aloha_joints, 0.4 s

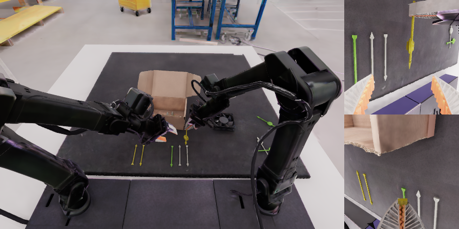R joints 28 101 53 -26 -34 33, 280 -63 79, 1 61 -80, -10 -79 -60, 2. L joints -45 74 30 0 17 -59, 200 12 122, 26 -70 -67, -1 -69 72, 53. Camera -220 2 629, 72 0 -69, 0 -100 0
[-0.778, 1.285, 0.523, -0.005, 0.296, -1.028, 0.58, 0.485, 1.758, 0.928, -0.458, -0.589, 0.583, 0.02]

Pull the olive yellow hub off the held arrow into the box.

[-0.789, 1.295, 0.523, 0.040, 0.273, -1.049, 0.60, 0.540, 1.721, 0.934, -0.394, -0.645, 0.641, 0.00]
